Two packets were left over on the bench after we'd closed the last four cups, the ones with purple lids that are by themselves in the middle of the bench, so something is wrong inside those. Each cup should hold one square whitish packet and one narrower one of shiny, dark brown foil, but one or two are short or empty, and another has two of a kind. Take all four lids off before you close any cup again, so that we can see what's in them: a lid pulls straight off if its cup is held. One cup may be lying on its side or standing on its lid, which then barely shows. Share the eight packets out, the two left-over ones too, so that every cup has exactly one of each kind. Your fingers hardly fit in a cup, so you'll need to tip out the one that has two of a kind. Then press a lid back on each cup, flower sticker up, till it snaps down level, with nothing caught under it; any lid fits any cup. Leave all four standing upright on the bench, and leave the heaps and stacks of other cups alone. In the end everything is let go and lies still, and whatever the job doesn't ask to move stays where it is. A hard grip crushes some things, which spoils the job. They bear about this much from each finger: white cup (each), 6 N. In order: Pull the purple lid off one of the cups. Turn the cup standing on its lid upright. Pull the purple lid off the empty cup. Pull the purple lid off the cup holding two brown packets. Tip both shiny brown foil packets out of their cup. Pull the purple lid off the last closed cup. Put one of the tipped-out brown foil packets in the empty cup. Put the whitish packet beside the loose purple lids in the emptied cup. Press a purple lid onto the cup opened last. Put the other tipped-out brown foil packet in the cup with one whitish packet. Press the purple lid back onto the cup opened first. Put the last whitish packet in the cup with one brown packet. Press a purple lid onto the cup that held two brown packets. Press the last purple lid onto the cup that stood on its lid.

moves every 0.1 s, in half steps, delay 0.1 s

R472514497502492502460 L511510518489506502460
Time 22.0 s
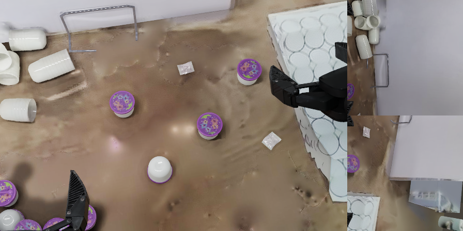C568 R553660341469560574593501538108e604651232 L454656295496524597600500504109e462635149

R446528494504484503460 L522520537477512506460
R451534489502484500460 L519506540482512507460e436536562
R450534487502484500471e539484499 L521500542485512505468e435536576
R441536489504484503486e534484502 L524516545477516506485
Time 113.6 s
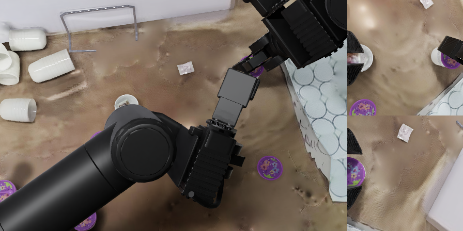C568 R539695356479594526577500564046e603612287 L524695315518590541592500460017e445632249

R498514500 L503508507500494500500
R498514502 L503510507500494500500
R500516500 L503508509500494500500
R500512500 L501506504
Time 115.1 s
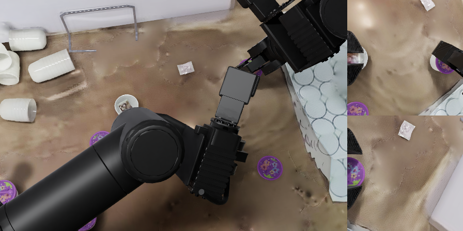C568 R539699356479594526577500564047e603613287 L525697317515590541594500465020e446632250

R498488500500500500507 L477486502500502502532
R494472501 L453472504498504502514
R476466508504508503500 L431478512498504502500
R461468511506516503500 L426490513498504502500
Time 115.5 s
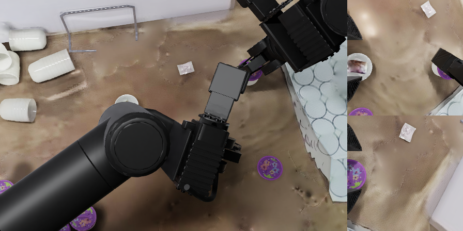C568 R538696356480594526578499563055e602613287 L519694316516590540593500463054e442630249

R450474507503518505500 L423498510498506502500
R465484504501510504500 L450496507
R462492507502510502500 L448498509500502502500
R455496510504516503500 L442498506498506502500
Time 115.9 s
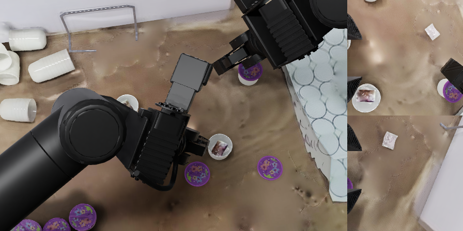C568 R531692357482594530583499555055e597616287 L507694318517591538592499460055e434626248

R438494507503518505500 L419498512499504504500
R463498503502512502500 L447498511
R463502503501512504500 L448500507498504502500
R460506509504516503500 L440500505496506501500
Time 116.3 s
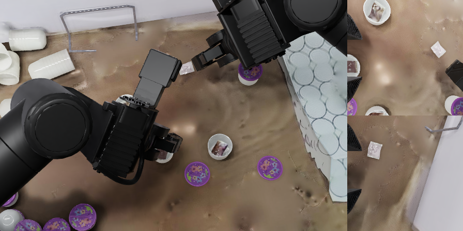C568 R522692359484593534589498546055e589618287 L496694319517592536590499457055e427622246

R446510504503516505500 L416498513497504506500
R463506501502510502500 L448498509
R475520504502514502500 L448506509500502502500
R474534509504518503500 L440516505498506502500
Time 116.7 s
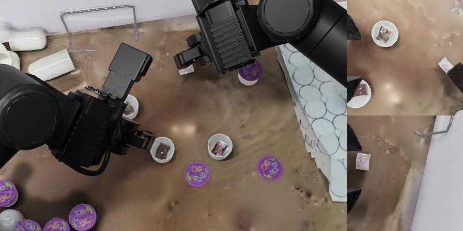C568 R515694360486592538593499538055e583621286 L484694320518593533589500454055e422618245

R469544501504518503500 L426518507497504504500
R478538498502512502500 L448528505497504504500
R488530498500506500500 L469538502
R496522501500504500500 L482538499498502502500
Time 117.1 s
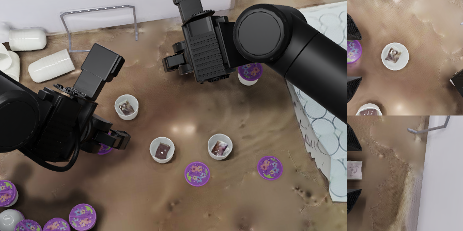C568 R510701360489591541596499528055e577624284 L473698322518593532587500451055e419615243

R494516501 L484532499
R496514501502504500500 L486526499498502502500
R498510502 L488520498
R498510500e503492505 L492516501
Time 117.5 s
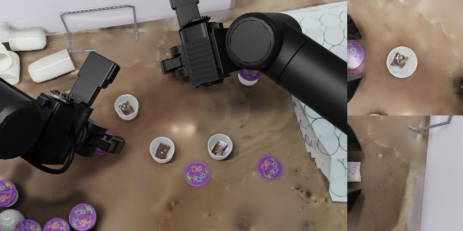C568 R509704361490590542597499526055e575625283 L471704321518594530587500450055e419616243

R500506502e506490509 L496510501
R505504505 L496512499
R503504505 L500514500
R503508505 L500518498
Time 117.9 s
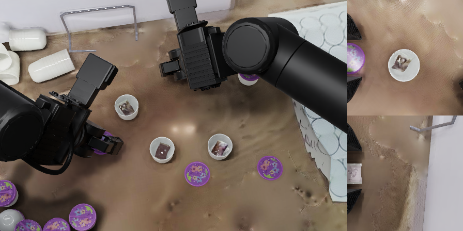C568 R509706360490590542597499525055e575624284 L470706322517594530587500450055e419616243

R501506504 L502514498
L500508498
L500504498
hold
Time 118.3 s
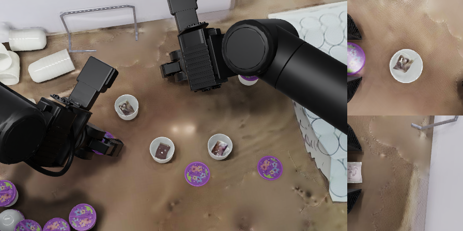C568 R509707360490590542597499525055e575624284 L470708322517594530587500450055e419616243

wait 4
R500500500500500502462 L500502500500500500486
R500500500500500502462 L500502500500500500486
R502500500500502500470 L500502500500500500488
R502498500500502500488 L496502497500500502494
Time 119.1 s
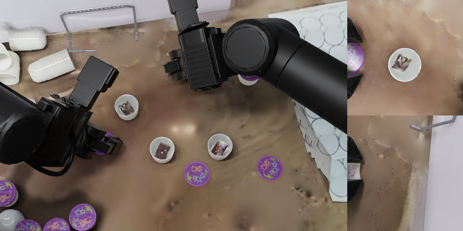C568 R509707361489590542597500525027e575624284 L470708322518594530587500450046e419616243

R500498498500500500492 L498488500500500502495
R500500498500500500493 L498474500498500502495
R498486477500494500493 L506448511500496500505
R493472458498490500490e538502501 L510430524502490500500
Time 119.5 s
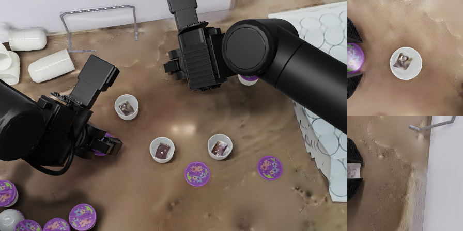C568 R509706360489590542597499526024e576624284 L470705321517594529587500450046e419616243

R491472460498490500490e536500501 L514438523502490498500
R490480453502486498490 L517454528502492498500
R485486436500482500504 L519464530500492500500
R484492422498480500500 L526462535500490500500
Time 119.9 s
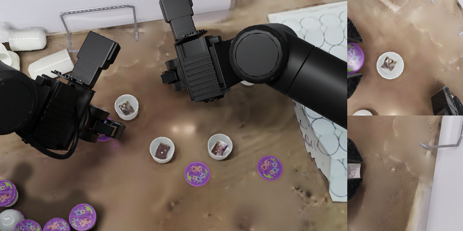C568 R506701351486590541594499534024e582625283 L472695325515594531590500456046e421614246

R491496450500486500490 L517472528500494500500
R489494447500486500490 L521488532500494498500
R489492437500484500504 L527496542500492498500
R483490424498482500500 L538498550500490498500
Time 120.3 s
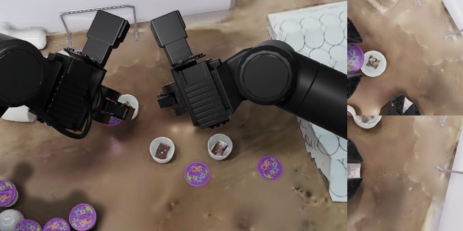C568 R503699340481590539590500544024e587627281 L477691332513594532592500461046e426614252

R491494448498488500500 L526496535500492500500
R489494449500486500490 L513508517e513490517
R490492445500484498490 L504518509e505492507
R488494441500484500504 L501520506
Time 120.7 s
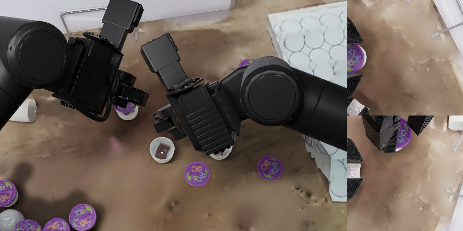C568 R500697328477590537585500553024e590629279 L481692337512594532594500465046e432613257

R490494453500488500500 L503514507
R496498465498492498500 L503510505
R495502471498494500490 L502510502
R494504475500494500490 L502512500
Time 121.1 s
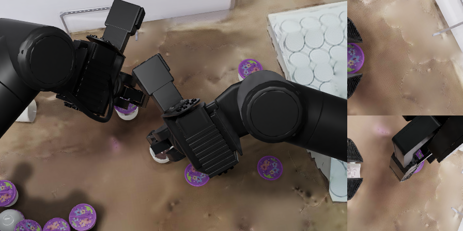C568 R498696320475590535581500559024e591630278 L481695338512594532594500465046e433613257

R498508477500494500504 L502512500
R499506484 L502510500
R501506484500496498500 L500510500
R499506484500496498490 L502510500
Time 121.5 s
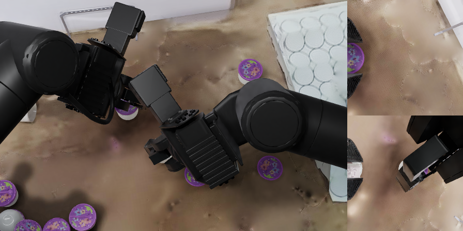C568 R497697317474590534579500561024e591631277 L482697339512594532594500465046e434614257

R497506483500496500490 L500510500
R499504486500496500504 L502506500
R500504490 L500506498
R503502496 L500504498
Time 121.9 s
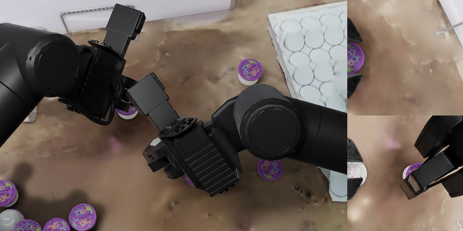C568 R496697314473590534577500563024e591632276 L482698339512594532594500465046e434614257

R502502498500500500490 L500504498
L500504498
R502502498500500500504 L500504498
L500504498
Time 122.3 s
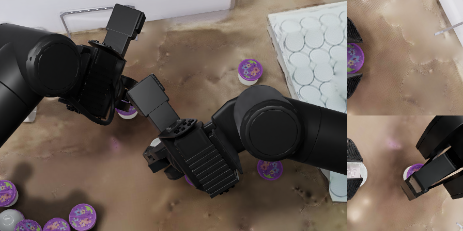C568 R497697314473590534577500563024e592632276 L482698339512594533594500465046e434614257

L500504498
R502500498498500500490 L500504498
R502500498498500500531 L500504498500500500514
R502500500500500500531 L500504498500500500511
